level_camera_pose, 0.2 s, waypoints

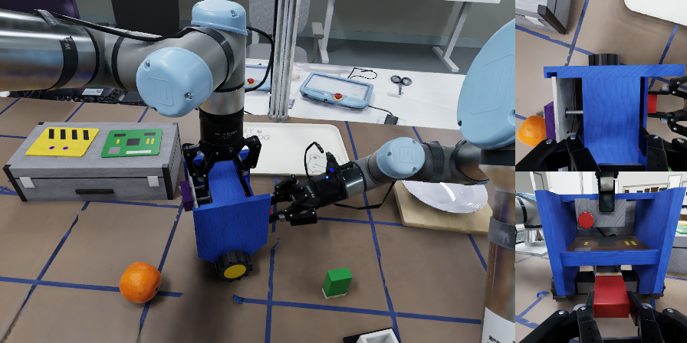R 47 562 517, -93 26 -27, -28 1 96, 45. L -51 453 488, -1 100 0, 96 1 26, 61. Camera 642, 3 65 76, 100 -4 0
R512640379407526473472501596045 L487613372499600500596501526061

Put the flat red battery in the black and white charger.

R513641379407526473472501596005 L487613372499600500596501526021
